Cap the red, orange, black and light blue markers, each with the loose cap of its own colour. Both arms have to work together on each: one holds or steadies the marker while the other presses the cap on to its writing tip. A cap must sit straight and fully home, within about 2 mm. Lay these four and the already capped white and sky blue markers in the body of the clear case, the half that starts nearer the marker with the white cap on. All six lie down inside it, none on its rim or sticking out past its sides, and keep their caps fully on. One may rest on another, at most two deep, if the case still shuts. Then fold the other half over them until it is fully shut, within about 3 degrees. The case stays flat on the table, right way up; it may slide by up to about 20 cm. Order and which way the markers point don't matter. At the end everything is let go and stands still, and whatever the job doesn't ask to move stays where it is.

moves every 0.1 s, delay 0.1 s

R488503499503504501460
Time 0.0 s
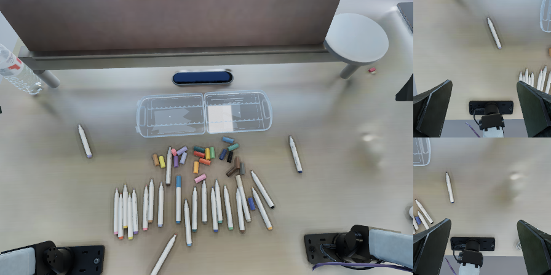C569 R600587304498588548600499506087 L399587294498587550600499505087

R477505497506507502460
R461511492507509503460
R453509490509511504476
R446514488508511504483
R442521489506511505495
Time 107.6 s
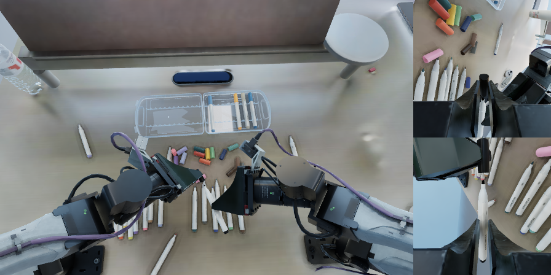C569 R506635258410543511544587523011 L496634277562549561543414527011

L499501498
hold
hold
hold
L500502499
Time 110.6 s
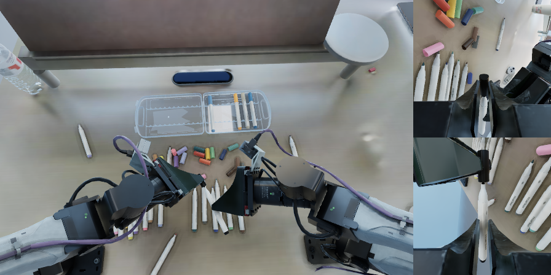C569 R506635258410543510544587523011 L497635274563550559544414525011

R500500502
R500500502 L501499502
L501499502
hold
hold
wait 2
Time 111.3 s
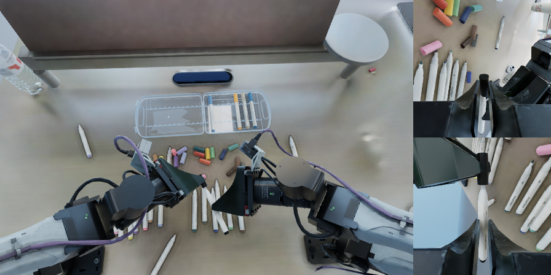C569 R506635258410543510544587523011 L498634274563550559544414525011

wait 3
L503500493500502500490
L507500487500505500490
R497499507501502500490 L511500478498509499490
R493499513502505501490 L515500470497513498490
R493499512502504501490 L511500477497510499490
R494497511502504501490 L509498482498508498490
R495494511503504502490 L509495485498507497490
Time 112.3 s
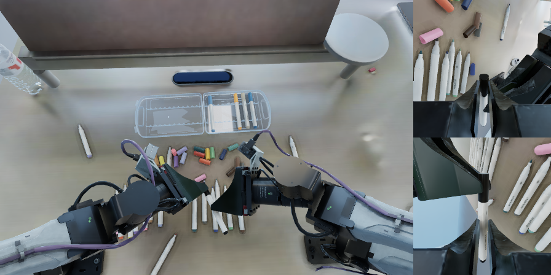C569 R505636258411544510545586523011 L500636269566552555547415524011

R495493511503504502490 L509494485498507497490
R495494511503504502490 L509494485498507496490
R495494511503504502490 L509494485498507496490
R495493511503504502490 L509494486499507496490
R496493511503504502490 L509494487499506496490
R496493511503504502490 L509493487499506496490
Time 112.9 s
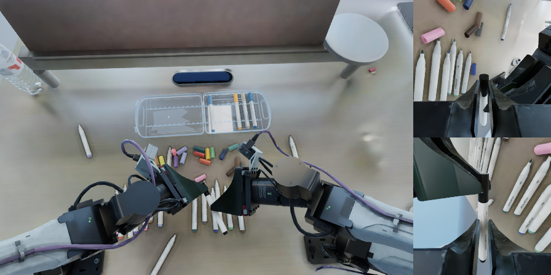C569 R505636258411544510545586523011 L499636269566552554547415524011

R499493505502502501490 L504493496500502497520
R502493498500499501490 L499493506502498498520
R502493498 L500493505502498498517
R502493496 L496494512503495499500
R502493496 L485493507502494501500
R502493496 L473493502501493504500
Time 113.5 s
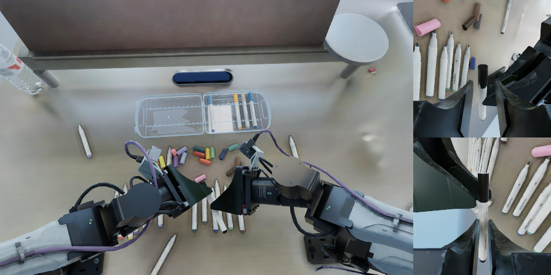C569 R505637258411544511546586523011 L501636267568552551547415523030

R516500495501497495490 L460489492501493507500
R529507494502497489490 L450491483500495510500
R531513520506502481490 L449508477501500521500
R528521545508507474490 L449527476502503531500
R522524565509510469490 L457539477507508539500
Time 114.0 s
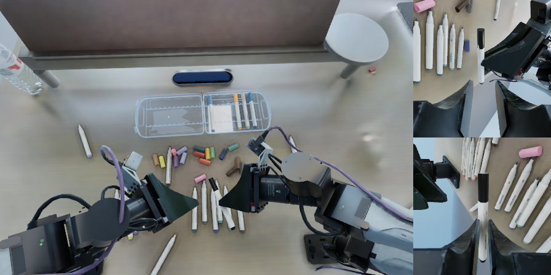C569 R511636265417552518555580525011 L491627256569556546553418520030

R521525571510511467490 L463535480513511541500
R523527569509511465490 L467529483520513539500
R525527568508511464490 L469528485525515538500
R526526568506511463490 L470529487529515535500
R527526567505511463490 L472527489532516531500
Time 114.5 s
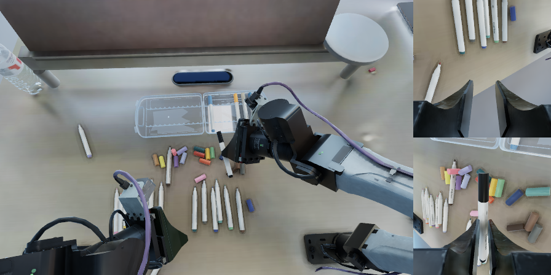C569 R514641298445572541583551522011 L486636239555574539582444488030

R527524563504510464490 L474526490532517527500
R527523559503510465490 L477526490531517523500
R524520553501509468490 L479529500526511522500
R522518549500508471490 L480533508522506521500
R517520536498505477490 L481528519518499518500
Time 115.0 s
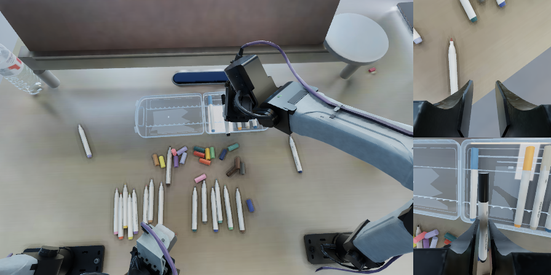C569 R515644327477580555597520512011 L483647225548578541584474453030

R513523526497503482490 L484519522515497513500
R513528509494501485490 L487508522513496508500
R513531498492500488490 L489502522512496506500
R513526492492500490490 L489500521511496504500
R512519492493500492490 L489500521511496504500
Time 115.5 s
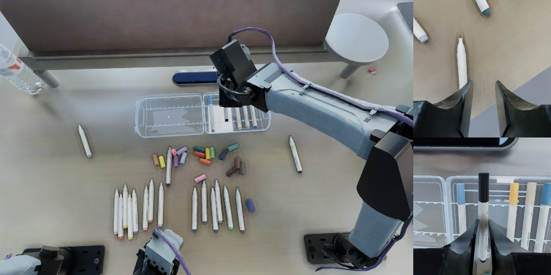C569 R516648335488582556599509509011 L482652225542580544585482451030

R511514493494500493490 L489500521511496504500
R510512494495500494490 L489500521511496504500
R510513494495500494490 L490501519510497504500
R509513494495500494490 L491501516508498503500
R508512495495499495490 L493501511506498502500
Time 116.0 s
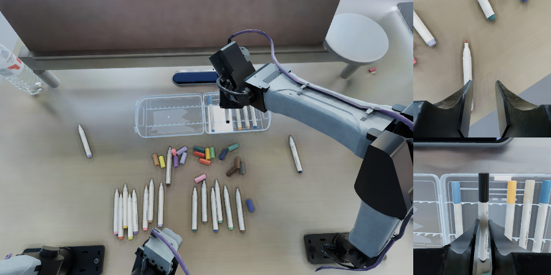C569 R517650334490583555599506508011 L480651228540577549586486451030

R506508496496499496490 L495502508503498502500
R504503497498499498490 L496502505
L497503503
L498503501
L498503500
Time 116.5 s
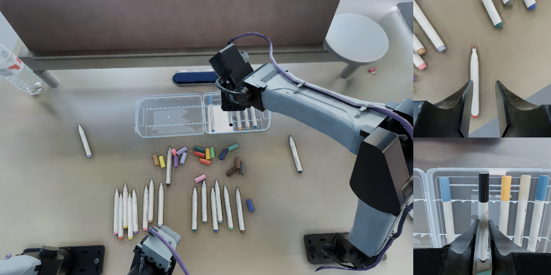C569 R519653333493585552600503509011 L479651230538576552587489452030

L498502499
L499502499
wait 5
R498507499499500499490 L497510501501500504495
R497516497497501499490 L493519502502500509495
R497519497497501498490 L493521502502500510500
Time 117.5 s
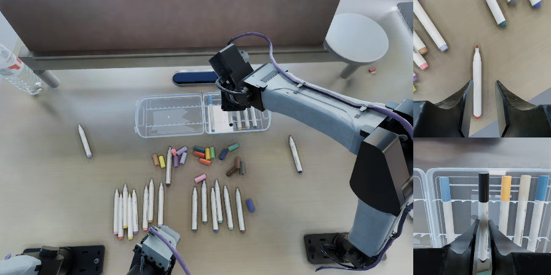C569 R519653333493585552600502509011 L478654231534578553588494452026

R498521497496501498490 L495516502502500508500
R498516497497500498490 L499507501501501504500
R497509498
R496505499 L502499499
R496505499 L503498499
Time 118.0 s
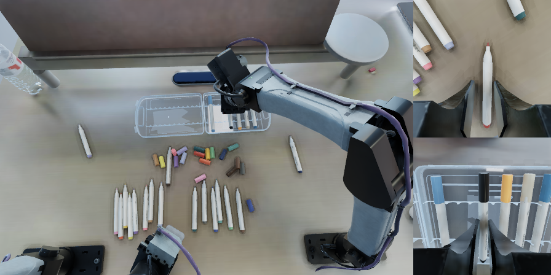C569 R519657333495587549600500509011 L476659231528579554588502452026

R497505499 L503498499
R496505499 L503498499
R497504499 L503498499
R499503499 L503498499
R500502499 L503498499
L503498499
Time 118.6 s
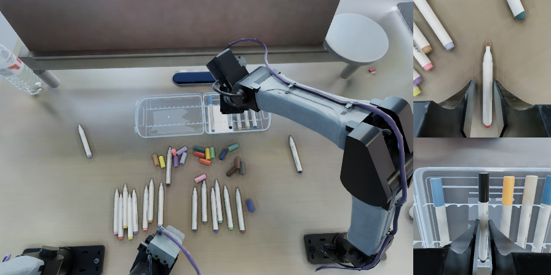C569 R519658333496587549600500509011 L476659231528579554588502452026

L503498499
L503498499
L503499499
L503499499
L502499499
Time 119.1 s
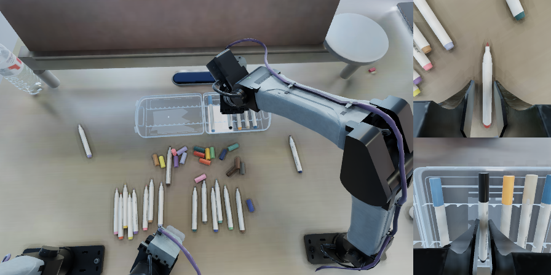C569 R519658333496587549600500508011 L476658231528579554588502452026

hold
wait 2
R500500500500500500514 L501500499499500499475
R499500500500500500514 L501500499499499499475
R499500499500500500512 L500500500500499499489
L500500500500499500490
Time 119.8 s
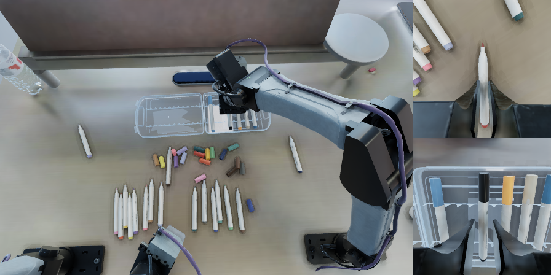C569 R519658333496587549600500508023 L476658231528579554588502452011

R499485500503500503500 L502489499498500494490
R499469501506500505500 L505478499497500488490
R496457491505491505500 L501467499496500482490
R494446480504482506500 L495463500495501480491
R486454467500470503500 L483472511495499485490
R479470456495462499500 L476481521496498491490
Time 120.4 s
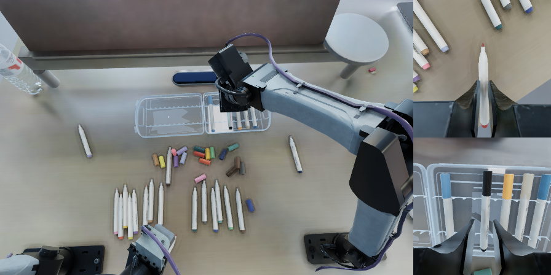C569 R518648331489585551598503517023 L478645231546573550585479453011

R475490450491457495500 L471492541497492498490
R476500447489455492500 L469500553497489503491
R475498451490454492500 L468504560497486505490
R474497455491454492500 L468506559496486506490
R472500456492454491500 L471504555496486504490
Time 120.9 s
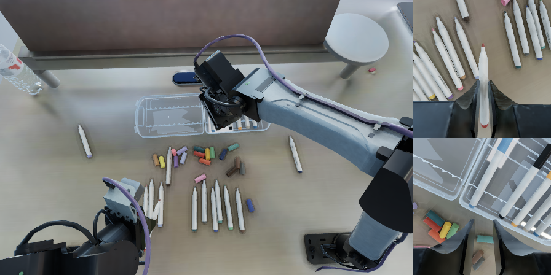C569 R508646315475591533578498563023 L467641256534574558594474477011

R474505455492455489500 L475500553496486502490
R476506456493458489500 L482496548497488500491
R476504460494461491500 L489489546499489497490
R480510468494470493500 L496486537501492495490
R483516475494478494500 L500486531503494495490
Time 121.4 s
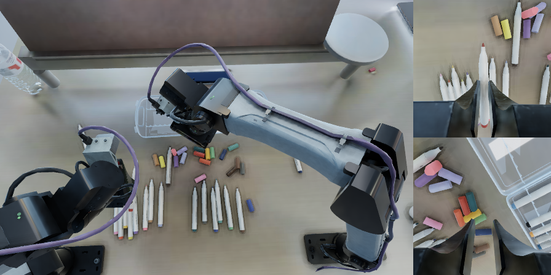C569 R495647301475595517540494591023 L454642275514579560598479504011

R493521483494487494500 L504489518503498495491
R500521488494492495500 L507491511503501496490
R502512492495495498500 L509492507503502496491
R501504494496496500500 L509492506503502496490
R501501494496496501500 L508493506503502496491
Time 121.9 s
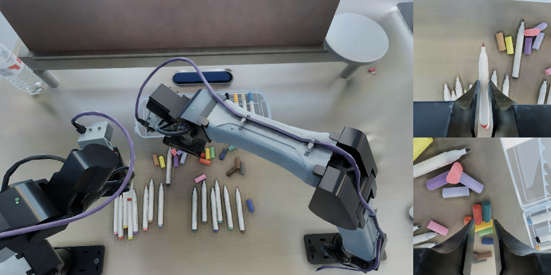C569 R493653298480597513532495595023 L453641278513579560597478507011

R500501494496496501500 L508493506503502496491
R500501494496497501500 L507493505503501496491
R501501494496497500500 L505494504502501497491
R501501495497497500500 L503496503
R501501497 L501497502
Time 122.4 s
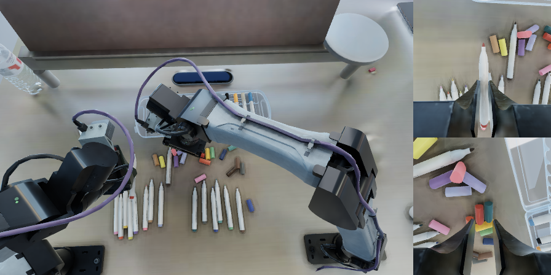C569 R493653297479597510530497595023 L455639280516577561597475505011

hold
hold
hold
hold
hold
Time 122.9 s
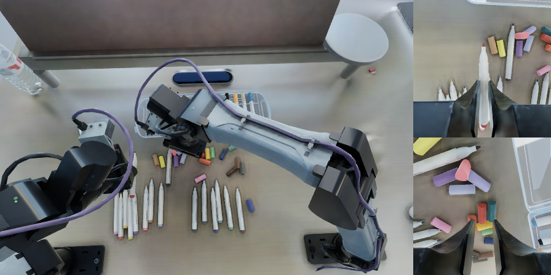C569 R493653297479597508528498596023 L455639280517577562597475505011

R500506497499500499494
R501512494498500497494
R501512495498500497500
R501509496
R500503496
R499499497
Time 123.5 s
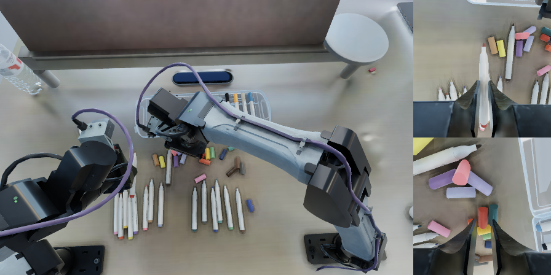C569 R494657296481598507528499596018 L455639280517577562597475505011

R499499497
R499499497
R499499497
R499499497
R500499498
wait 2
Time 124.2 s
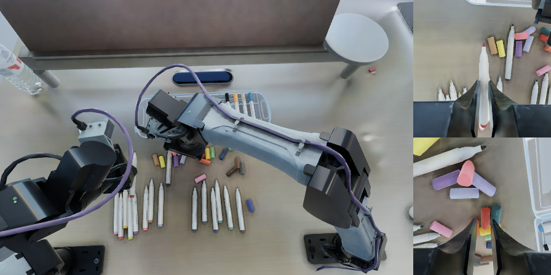C569 R493657295481598506528499596018 L455639280517577562597475505011

hold
R501502500
R502505500499501499500
R502507499
R502510499499501498500
R501511498
R501513497
R501512498
R501512498
R501512499
R501511499
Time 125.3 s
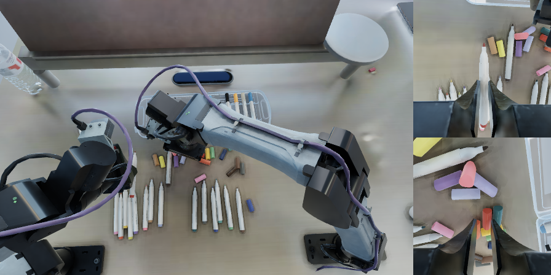C569 R493657295482598506528499596018 L455639280517577562597475505011

R501511499
R501510499
R501509499
R501507500
R500504501
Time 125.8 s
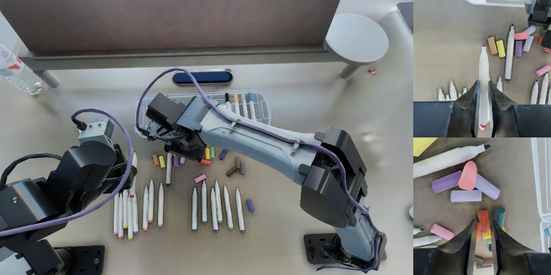C569 R494660294484599505528500596018 L455639280517577562597475505011

hold
R499499502
R499499502
hold
hold
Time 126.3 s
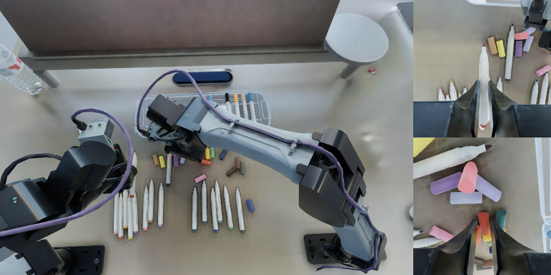C569 R494660294484599505528500596018 L455639280517577562597475505011

hold
R501499501500499499482 L518493494501504489491
R501499501500499499482 L535485488501508478491
R500499501500499499490 L552478479501514467491
R499499501500499500490 L562479471500517461491
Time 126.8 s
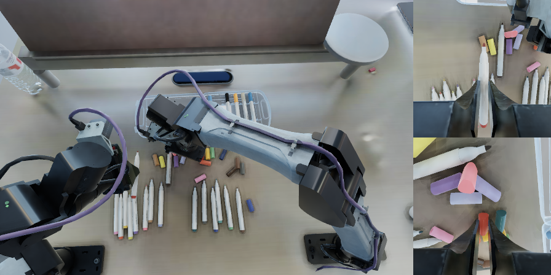C569 R494660294484599505528500596011 L460634278530572563592461499011

R498483502502500503490 L566482464497520459491
R497467502504500507490 L568480461496521457491
R499452495500508510490 L564480462494521459491
R502438488496517514490 L559481462493520461491
R503437487491527517490 L550486468493516468491
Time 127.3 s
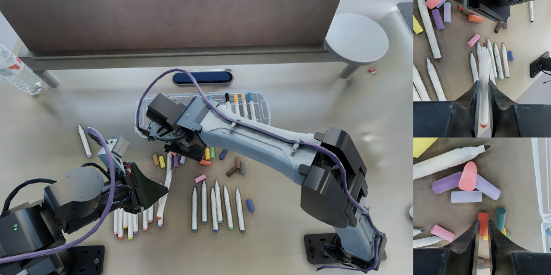C569 R493656294480598506533501594011 L481631265571552548565426483011

R503444488486534518490 L542494472493514475491
R505458492482538519490 L533502481494510483491
R506468496479540519490 L527506488496507489491
R505468497480540522490 L521504492497504492491
R498461499484540527490 L516503493498503494491
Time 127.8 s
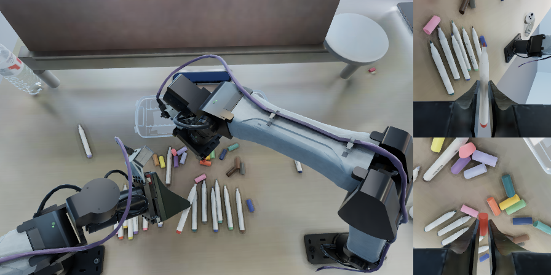C569 R497646290468595500569523569011 L492634260582544536552416483011

R496456500487540530490 L511500494498503495491
R494453504490540533490 L508500495499502495491
R495454506492540534490 L506499495499502496491
R497456508494539534490 L506499495499502496491
R498456510497540535490 L505500495498502497491
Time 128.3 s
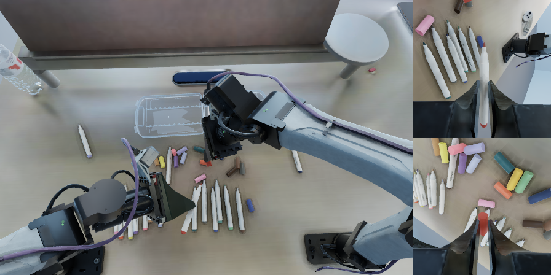C569 R503641287447585508584550523011 L493634260583543536551416482011

R498454513500540536490 L505500495498502496491
R502453515503541536490 L504500495499502497491
R505453519506543536490 L502500495
R509457518509543534490 L500501497
R511460516511543532490 L499502498
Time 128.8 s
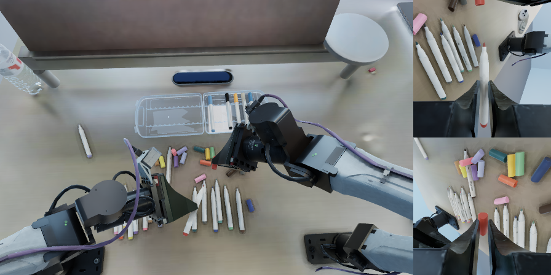C569 R509637285435568536567573483011 L495633259585540534548414482011

R501472502510531527490 L499502499
R492482492509520522490 L499502500
R483485492507510517490
R479483495506504513490
R479478499506501511490
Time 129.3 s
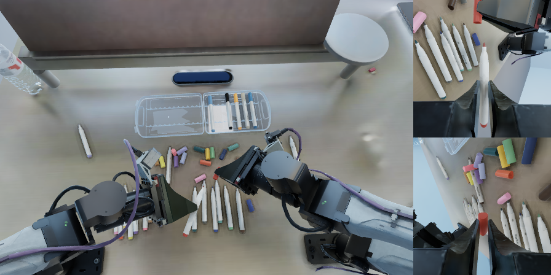C569 R508640278435557550552582475011 L495633258585540534547414482011

R483480497505500509490
R488478500505500509490
R491477504505501509490
R493478507505502509490
R493479507505502508490
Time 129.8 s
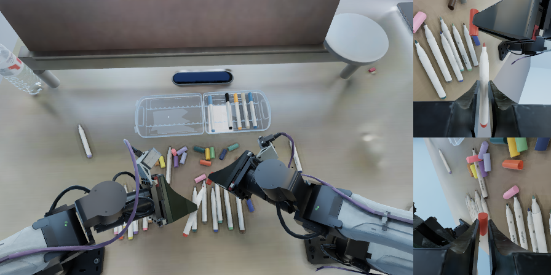C569 R505640276433556549551582476011 L495633258585540534547414482011

R494480506505502508490
R495483505504502506490
R497486503503502505490
R498489502502501504490
R499492501
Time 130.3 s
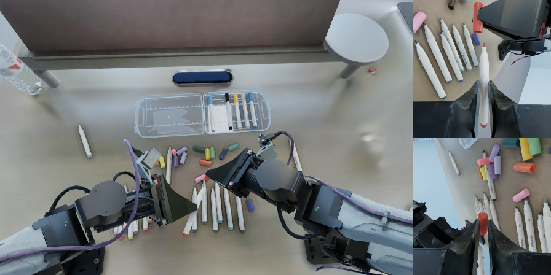C569 R503637277431551552547586478011 L495633258585540534547414482011

R500494500
R501497500
hold
R501502499
R501503499
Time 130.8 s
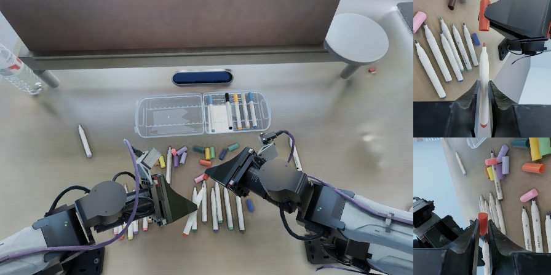C569 R503635277430548553544587479011 L495633258585540534547414482011

R501503499
R501503499
R502503499
R501503499
R501502499
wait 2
R500501498
R500500497
R500500497
R501500498
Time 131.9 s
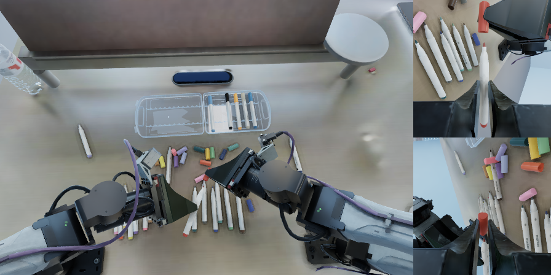C569 R503635277430548553544587479011 L495633258585540534547414482011

hold
R501502499
R501502499
R501502499
R501502500
R501502500
R501502500
R501502500
R501502500
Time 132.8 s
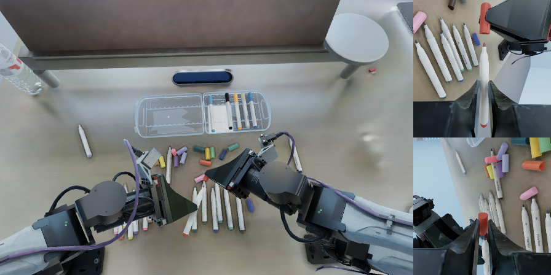C569 R503635276430548553544587479011 L495634258585540534547414482011

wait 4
R499500497500498500490
R497500494
R496500492500496500490
R495500490500496500490
R495500490500496500490
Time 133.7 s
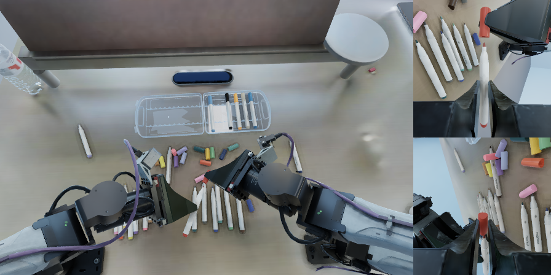C569 R502635275430549552545587479011 L495634258585540534548414483011

R495500490500496500490
R497500493500497500490
R498500496
R498500497
R498500497
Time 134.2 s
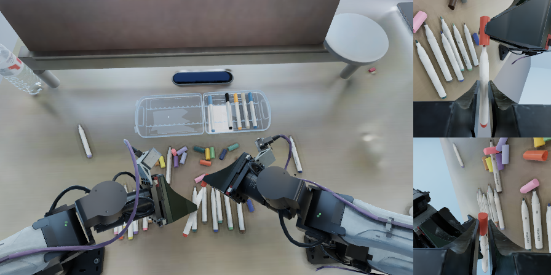C569 R502635273429549550546587480011 L495634258585540534548414483011

R498500497
R499500498
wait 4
R496500492500497500490
R494500486500495500490
R490500476498491501490 L503500507501497499491
R488500471497488501490 L505500514502495499491
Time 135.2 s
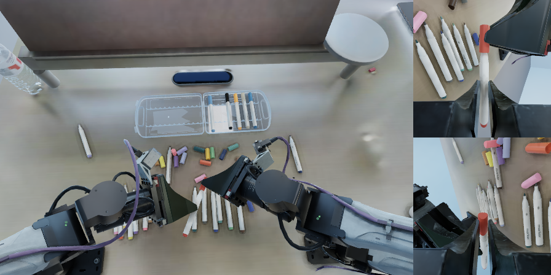C569 R500635269427549547547587482011 L495634258585540533548414483011

R490499478497490502490 L505499513502495499491
R489494482498491504490 L504495513503495498491
R489492486498492505490 L502493513503494498491
R489492486498492505490 L502493513503494498491
R489492486498493505490 L502493513503494498491
R490492486498493505490 L502493513503494498491
R490492487498493505490 L502493513503494498491
R490492488498493505490 L502493513503494498491
R494492498500497504520 L499493506502497498491
R498492507502502503520 L497493500500499499491
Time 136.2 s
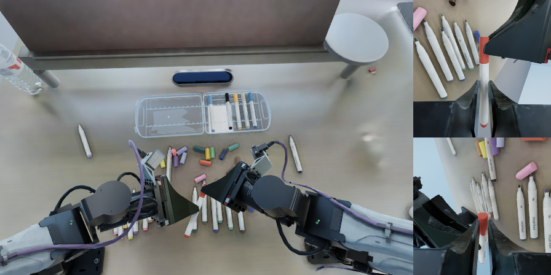C569 R500637267427552544549585482013 L496635258585541532548414483011

R498492507502502503517 L497493500
R502496514503506501500 L498493497
R515497510502507497500 L498493496
R527497505501508494500 L499493496
R536489492501502493500 L488499495500501503491
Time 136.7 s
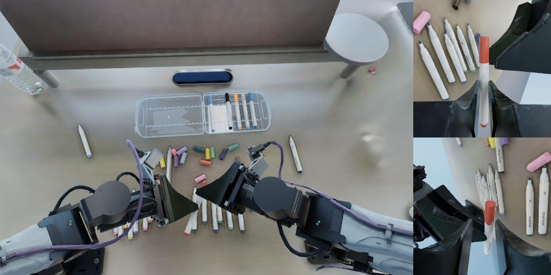C569 R499633264422548541546587484030 L495636259584542534549415483011

R542488481501497492500 L478505493501501508491
R542498499502495491500 L483513516503496516491
R541511519503493489500 L491525539505492525490
R542529544503496485500 L503527558505489530491
R543537554503497483500 L510520566507489530491
